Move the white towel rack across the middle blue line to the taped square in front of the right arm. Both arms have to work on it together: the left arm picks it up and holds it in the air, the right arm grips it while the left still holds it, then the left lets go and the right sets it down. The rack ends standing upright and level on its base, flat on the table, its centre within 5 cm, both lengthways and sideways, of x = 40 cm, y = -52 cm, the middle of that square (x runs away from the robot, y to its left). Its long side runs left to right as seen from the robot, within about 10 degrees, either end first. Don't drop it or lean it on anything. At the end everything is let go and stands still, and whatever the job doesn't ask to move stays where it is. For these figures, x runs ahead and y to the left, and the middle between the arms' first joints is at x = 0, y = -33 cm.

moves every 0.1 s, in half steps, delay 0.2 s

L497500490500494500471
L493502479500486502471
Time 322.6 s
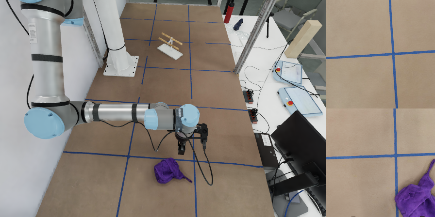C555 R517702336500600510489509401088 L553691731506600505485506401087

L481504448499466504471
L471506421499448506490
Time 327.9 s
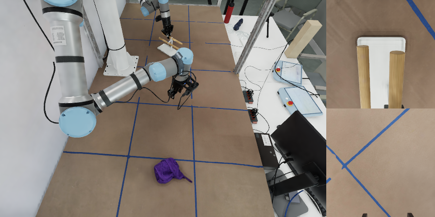C555 R515694412495599513427505432059 L512723598519597482571500571016

R487470742507564509500 L501430492500506500490
R489470741507564509500 L501408464500516500490
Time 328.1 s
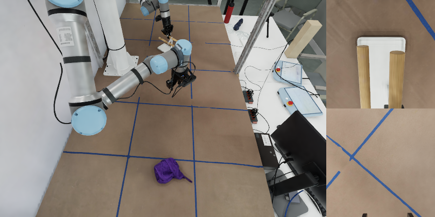C555 R514693427495599515418504443059 L512722598519597482571500571016

R490470743509564509500 L501392433500524500490
R490470743509562507500 L504402389500540500490
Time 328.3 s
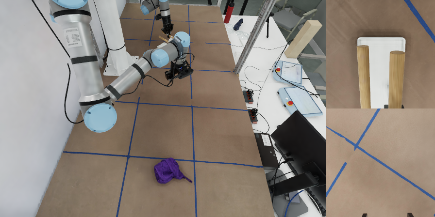C555 R514691441495598517411504454059 L512718598518597482571500570016

R490472743509562507500 L503418352500550500490
R489474735509558505500 L503444324500562500490
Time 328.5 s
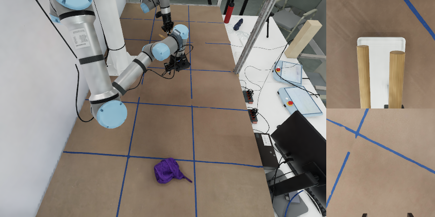C555 R513690456496598519406502467059 L512712595517597481574500567016

R489478727509554505500 L503466306500572500490
R491482709508548503500 L504482298500576500490
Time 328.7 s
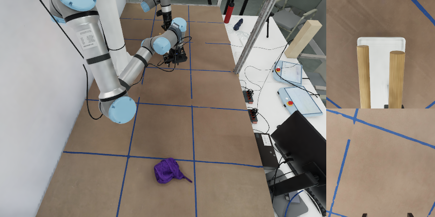C555 R513688467497598521403502476059 L512708589516597480579500562016

R491486695506542503500 L503490294500580500490
R492492670506532501500 L501494306500578500490
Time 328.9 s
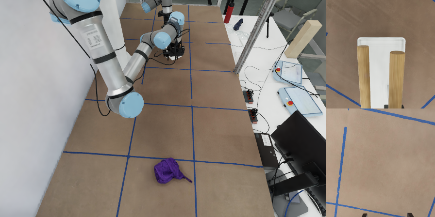C555 R512687484499597523400501491059 L513705575512597478588500547016

R494500652504524501500 L500496318500578500490
R496508624504516501500 L498496347500568500490
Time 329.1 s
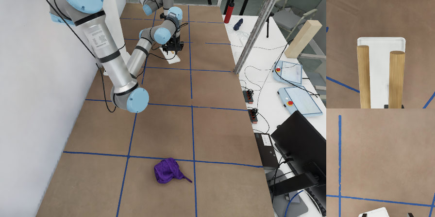C555 R512686496500597524400500500059 L513704563509597476595500532016

R497516601502510500500 L499496369500560500490
R497520571 L497498402500546500490
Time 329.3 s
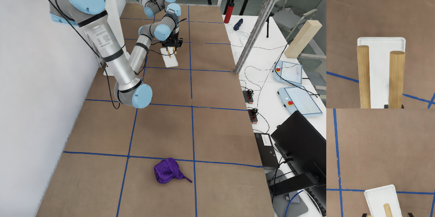C555 R512686503501597525400500505059 L513704554506597475598500520016

R498522549 L499498428500534502490
R500516528 L498498454500522502490
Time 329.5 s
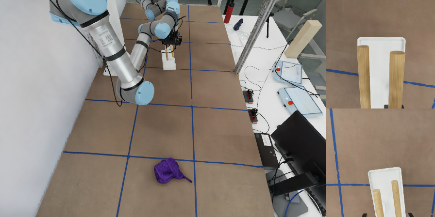C555 R511687511502597526400500508059 L513704543501597475600500503016

R500510516 L498500472500514502490
R501506508 L498498484500508500490
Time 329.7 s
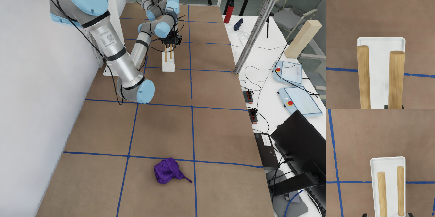C555 R511688515502597526400500509059 L513704539499597475600500496016

R501502506 L499498492
hold
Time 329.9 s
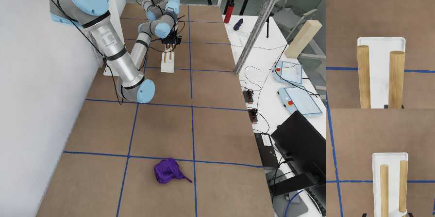C555 R511689516502597526400500509059 L513704537498597475600500492016

hold
hold
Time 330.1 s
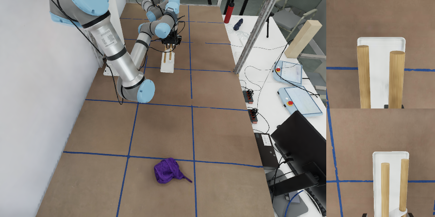C555 R511689516502597526400500509059 L513704536498597475600500491016

hold
hold
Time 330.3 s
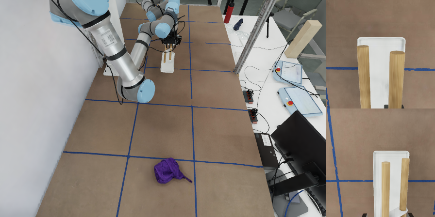C555 R511689516502597526400500509059 L513704536498597475600500491016

hold
R500508500
R501516504
R501538510
R504558514
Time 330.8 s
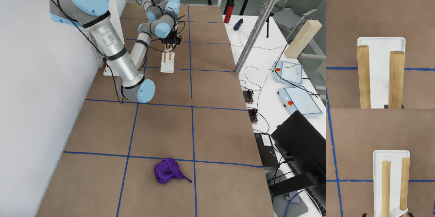C555 R511689516503597526400500509059 L513704536498597475600500491016

R504570516
R504576518
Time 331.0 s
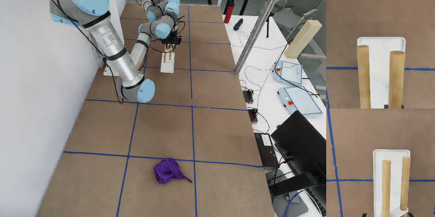C555 R511691517503597526400500509059 L513704536498597475600500491016

R502572516
R502564514
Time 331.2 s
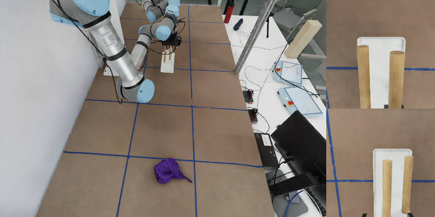C555 R512694518503597526400500509059 L513704536498597475600500491016

R501550510500500500460
R501538506500500500460
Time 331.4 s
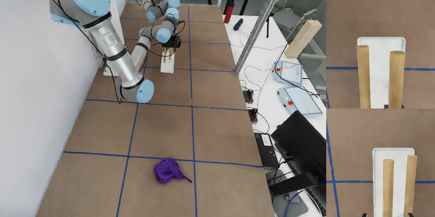C555 R512699519503597526400500509059 L513704536498597475600500491016

R501524504500500500460
R500516500
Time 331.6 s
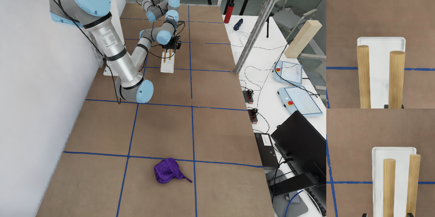C555 R512702520503597526400500509059 L513704536498597475600500491016

R500510500500500500460
R500506498500500500468
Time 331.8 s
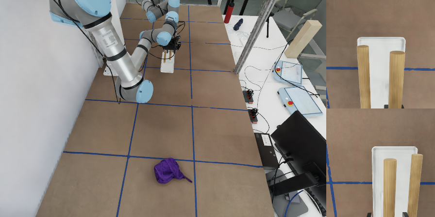C555 R512704521503597526400500509040 L513704536498597475600500491016

R500504498500500502481
R500504498500500502481
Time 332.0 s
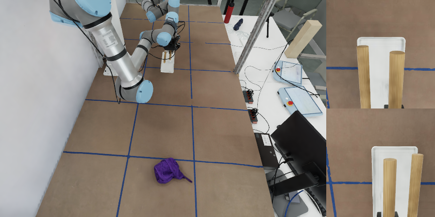C555 R512704521503596526400500509019 L513704536498597475600500491016

R499502496498500500484
R499502496498500500484
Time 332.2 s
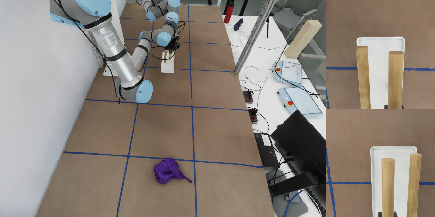C555 R512704521503596526400500509016 L513704536498597475600500491016

R501502496498500500484
R501502496
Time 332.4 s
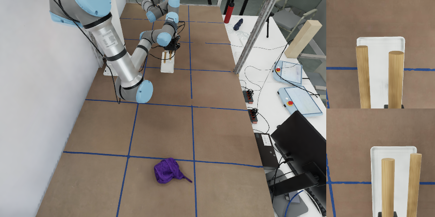C555 R512704521502596526400500509016 L513704536498597475600500491016

R501502496
hold
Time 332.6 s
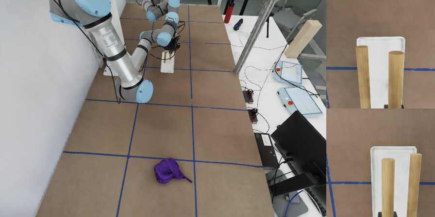C555 R512704521502596526400500508016 L513704536498597475600500491016

L500500500498500500540
R501502496 L500500500500500500540
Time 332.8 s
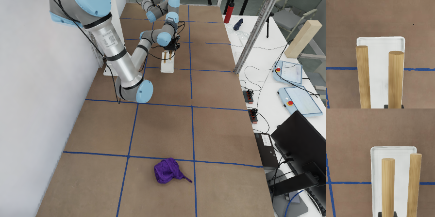C555 R512704521502597526400500508016 L513704536498597475600500491016

R501502496 L500498500500500500540
L500498502500498500540
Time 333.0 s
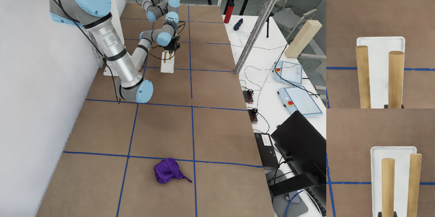C555 R512704521502597526400500508016 L513704536498597475600500491016

L503490504500498500540
L503482508500498500540
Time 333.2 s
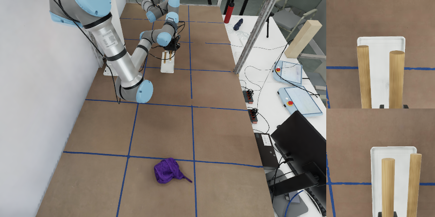C555 R512705521502597526400500508016 L513704536498597474600500491035

R498500488 L504458518500500500531
R497500480 L505436526500500500531
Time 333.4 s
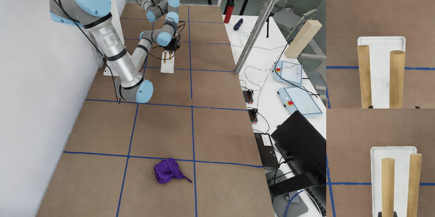C555 R512705521502597526400500508016 L513703536498597474600500491056

R496502452 L506412548500500500520
R493502430 L509396565500500500506
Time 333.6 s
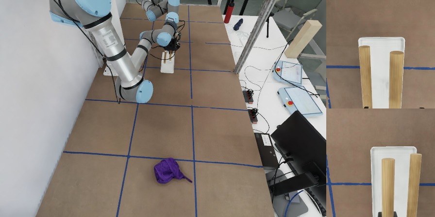C555 R512705520502597525400500509016 L513701536498597474600500491074

R488506397 L509396584
R485508371 L511402595
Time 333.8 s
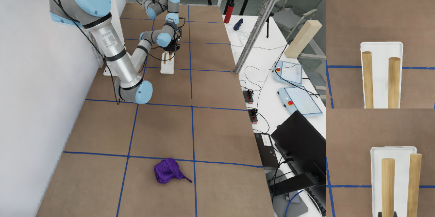C555 R512705518502597525400500509016 L513696538498597474600500491087

R483508357500502498490 L509420596
R482508351 L508436590
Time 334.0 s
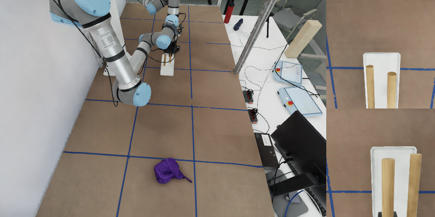C555 R511706514502597525400500509016 L513691542498596474600500491087

R483512357 L507456572
R484516363499500496490 L505470556
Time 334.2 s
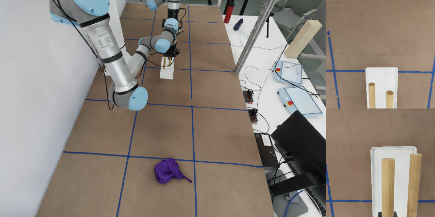C555 R510707504502597525400500509016 L514685549498596474600500491087

R486526379 L505482538
R488536393 L503490524
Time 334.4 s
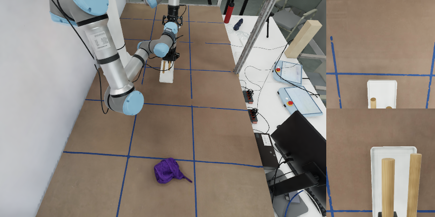C555 R509707495503597525400500509016 L514681553498596474600500491087

R491546414 L502496514
R493554430 L503498508
